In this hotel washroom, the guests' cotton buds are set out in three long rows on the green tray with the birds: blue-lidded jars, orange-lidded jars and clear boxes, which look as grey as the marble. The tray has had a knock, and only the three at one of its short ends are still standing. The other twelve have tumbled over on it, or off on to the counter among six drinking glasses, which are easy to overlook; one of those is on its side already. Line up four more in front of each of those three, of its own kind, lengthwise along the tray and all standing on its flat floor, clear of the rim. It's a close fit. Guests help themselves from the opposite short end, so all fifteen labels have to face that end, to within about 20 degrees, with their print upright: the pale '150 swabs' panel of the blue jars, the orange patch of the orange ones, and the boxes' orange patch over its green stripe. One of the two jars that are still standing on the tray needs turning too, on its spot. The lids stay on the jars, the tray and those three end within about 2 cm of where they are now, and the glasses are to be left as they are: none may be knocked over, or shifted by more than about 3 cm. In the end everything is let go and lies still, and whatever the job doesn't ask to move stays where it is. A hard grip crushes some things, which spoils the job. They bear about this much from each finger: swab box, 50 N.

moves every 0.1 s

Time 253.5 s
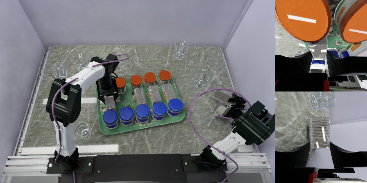C559 R621725381475530592525410536068 L465723373502600501597498522046

R497504497 L498504493
R497503498 L497503492
R497503498 L496503490497500501490
R498503498 L496503490497500502490
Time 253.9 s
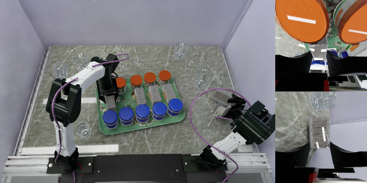C559 R621725380475530592525410536068 L465723373502600502597497522046

R499502499 L496503490497500502490
L497502490497501502490
L497502491497501501490
L497500493
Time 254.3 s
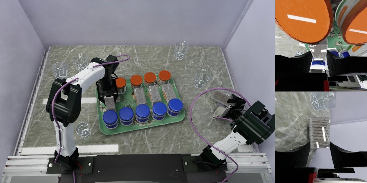C559 R621726380475530592525410536068 L465724372502600500597498522046

L498499496
L499498498
L500498498
L499498499
L500498499
L499498499
L500498499
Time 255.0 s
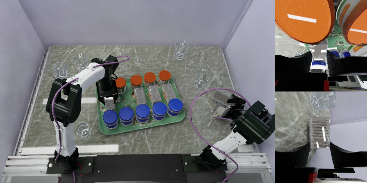C559 R621726380475530592525410536068 L465724371501600499598499522046

L500498499
L500498499
L500498499
L500498499
hold
L501498501
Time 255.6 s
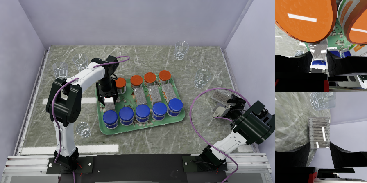C559 R621726380475530592525410536068 L464724371501600498598499522046

L501498502
L501499502
L500499502
L500499502
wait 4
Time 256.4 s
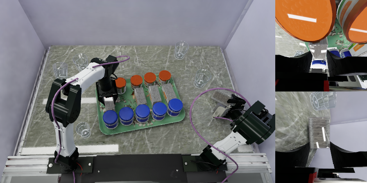C559 R621726380475530592525410536068 L465724371501600499598499522046

R500500500500500500514 L501500501501500500520
R500500500500500500511 L501500501501500500520
R500500500500500500510 L500500500500500500519
hold
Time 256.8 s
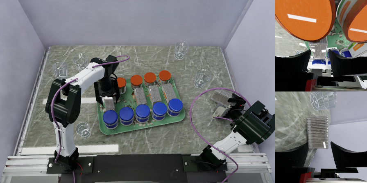C559 R621726380475530592525410536079 L465723371502600499598499522065

hold
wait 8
R498500498 L501488501
R497500495 L501475501501500499500
R495500493 L501462502
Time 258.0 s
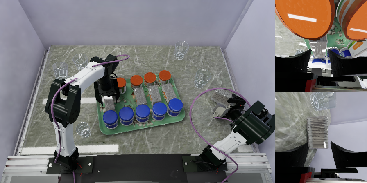C559 R620726380475530592525410536079 L465722371501600499598499522065

R494499491 L501453502
R493499490 L488452499503494500500
R494499489 L475455497503488501500
R495499491 L472467495501487501500
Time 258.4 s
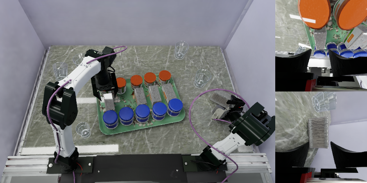C559 R619726377475529592526410535078 L462709372503600502597497526065

R495499490 L465476496500483502522
R494499490 L463484495499482503522
R491499486 L459486496500481502516
R489499483 L456486496501480502500
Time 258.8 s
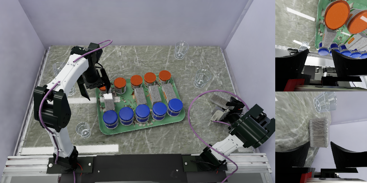C559 R617726375476529592526410535078 L451704371502600502591497542086

R487499480 L455486497502480502500
R486499479 L457487498502481502500
R488497481499500501493 L457489498502482502500
R489495483499501502493 L457490498501482502500
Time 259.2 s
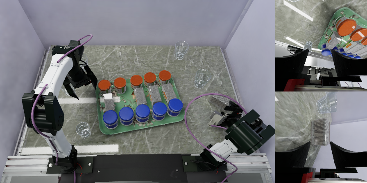C559 R614725369477530593527410535074 L438699371502600506581495558086

R495491489497505506495 L460489499502483502500
R500489492496509510500 L464487501503484502500
R503489496494512514500 L469487502503486502500
R506493496493514515500 L473486503504488502500
